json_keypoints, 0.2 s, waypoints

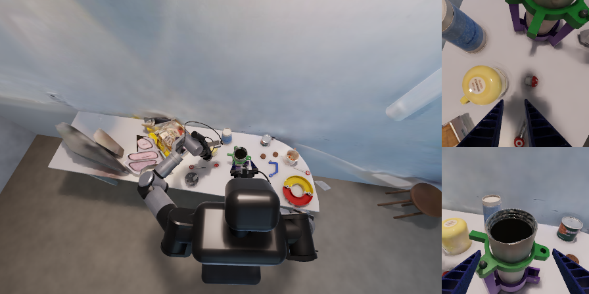R 385 -63 168, 96 7 -26, 8 -100 5, 99. L 442 133 153, 19 -36 -91, -95 -30 -8, 31. Camera -1 53 1270, 40 2 -92, 2 -100 -1
{"right": {"points": [269.6, -70.5, 199.6, 380.3, -3.1, 165.6, 390.0, -122.1, 171.0]}, "left": {"points": [418.8, 176.9, 262.1, 417.5, 125.7, 150.6, 466.1, 141.1, 154.7]}}

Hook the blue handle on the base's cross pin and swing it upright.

{"right": {"points": [246.4, -106.8, 230.4, 349.1, -40.4, 175.2, 361.2, -159.5, 185.1]}, "left": {"points": [418.8, 177.1, 261.9, 416.9, 125.7, 150.3, 466.6, 141.5, 154.5]}}
